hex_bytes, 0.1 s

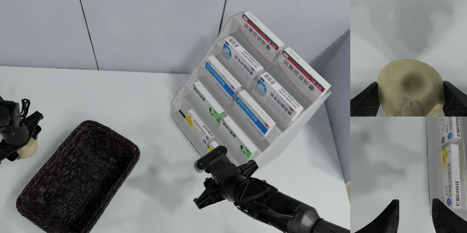R 129 748 262, -18 86 48, 83 -13 55, 34. L -387 825 375, -15 98 10, 51 -1 86, 60. Camera 897, 3 86 50, 100 -4 0

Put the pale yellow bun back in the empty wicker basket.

800800800800800800A6982B7FF7198008008006D4
